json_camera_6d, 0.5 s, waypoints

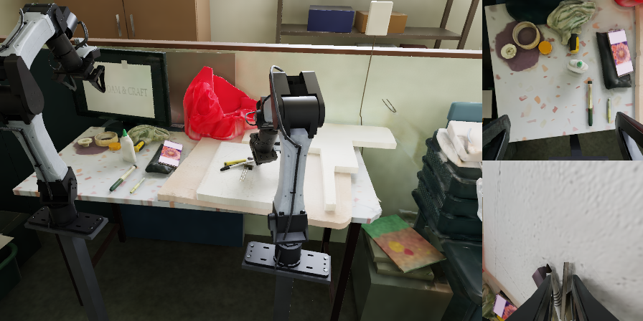R 57 -3 1119, -15 49 86, 24 86 -45, 19. L -473 -226 1037, 10 55 83, 98 10 -19, 98. Camera 630, 1 -86 -50
{"right": {"position": [0.057, -0.003, 1.119], "rotation": [0.960, -0.140, 0.243, 0.239, 0.861, -0.448], "gripper": 0.019}, "left": {"position": [-0.473, -0.226, 1.037], "rotation": [0.187, -0.830, 0.525, 0.977, 0.101, -0.189], "gripper": 0.098}}

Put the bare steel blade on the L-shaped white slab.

{"right": {"position": [0.056, 0.004, 1.123], "rotation": [0.964, -0.127, 0.234, 0.226, 0.853, -0.471], "gripper": 0.011}, "left": {"position": [-0.473, -0.226, 1.037], "rotation": [0.186, -0.831, 0.524, 0.977, 0.100, -0.189], "gripper": 0.098}}
